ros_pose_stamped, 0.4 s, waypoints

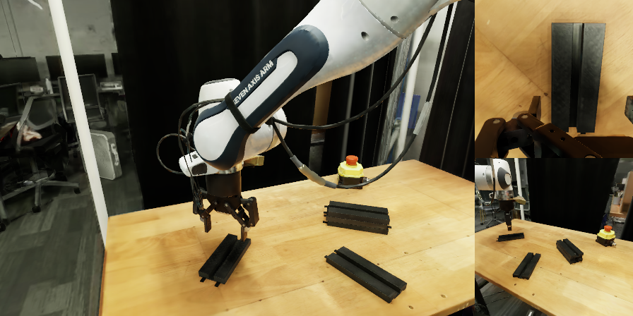R 601 201 68, 0 1 -100, -84 -54 0, 84. Camera 88 495 480, 79 -51 -35, -55 -83 -3
pose: {position: {x: 0.6008, y: 0.2012, z: 0.0682}, orientation: {x: -0.878, y: 0.478, z: 0.004, w: 0.003}}
gripper: {position: 0.0836}

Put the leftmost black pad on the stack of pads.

pose: {position: {x: 0.6035, y: 0.2016, z: 0.0084}, orientation: {x: -0.876, y: 0.483, z: 0.003, w: 0.000}}
gripper: {position: 0.0838}
